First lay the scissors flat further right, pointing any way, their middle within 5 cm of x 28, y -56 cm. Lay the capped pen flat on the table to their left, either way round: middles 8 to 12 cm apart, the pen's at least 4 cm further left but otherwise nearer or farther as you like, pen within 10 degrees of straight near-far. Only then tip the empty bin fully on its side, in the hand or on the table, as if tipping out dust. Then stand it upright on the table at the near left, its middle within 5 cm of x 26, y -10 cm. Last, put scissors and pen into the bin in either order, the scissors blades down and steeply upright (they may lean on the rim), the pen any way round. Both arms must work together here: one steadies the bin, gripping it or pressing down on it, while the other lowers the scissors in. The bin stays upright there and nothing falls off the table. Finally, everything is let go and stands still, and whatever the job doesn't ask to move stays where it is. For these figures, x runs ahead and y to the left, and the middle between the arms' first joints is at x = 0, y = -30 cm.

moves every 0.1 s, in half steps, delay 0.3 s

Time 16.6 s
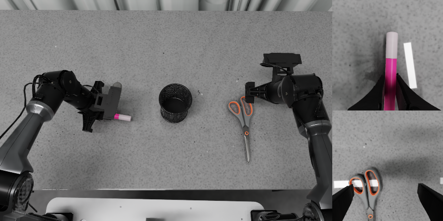C572 R573686324499596528600502498099 L462704313532595499484505401015

L609488448501442504490
L614482453506442499490
L619478456509442494490
L624470464513440490490
L631464469514440486490
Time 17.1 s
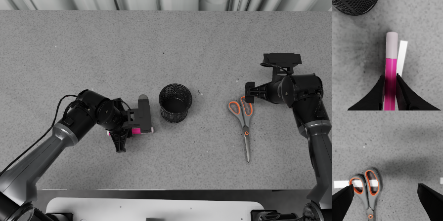C572 R573686324499596528600502498099 L479702298519598502514500401015

L637458484515434477490
L641452493516430473490
L642448513517424465490
L642444527518418461490
L637442545517412457490
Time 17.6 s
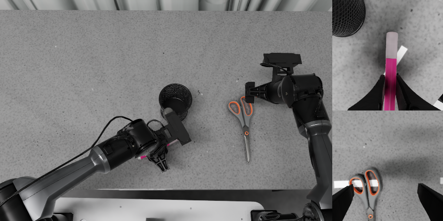C572 R573686324499596528600502498099 L501701288513598512552504414015

L637438555516410451490
L628436562516408447490
L620434566515408445490
L594464554514430459490
L568492542512452476490
